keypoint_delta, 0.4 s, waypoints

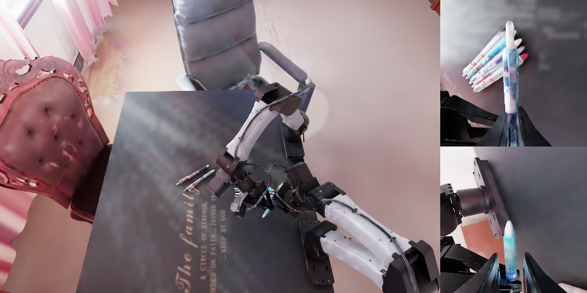R 161 875 362, 69 50 -52, -38 87 33, 26. L 190 876 381, -38 87 30, 69 49 -54, 10. Camera 948, 0 82 57, 100 0 0

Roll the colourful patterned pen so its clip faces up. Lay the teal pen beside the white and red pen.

R466476524502497498498504502 L500498501495497505503502499
